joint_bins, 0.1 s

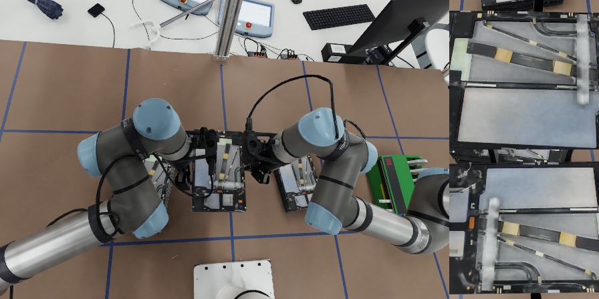R joints 31 -47 111 -98 114 -14, 379 -18 243, 2 25 -97, 100 -5 1, 0. L joints -38 -117 -119 -89 -122 23, 385 154 229, -2 -25 -97, -100 5 1, 88. Camera 149 195 980, 36 -18 -92, -7 -98 17

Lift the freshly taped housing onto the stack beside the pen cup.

127 130 125 128 128 129 0 127 130 128 127 127 130 255
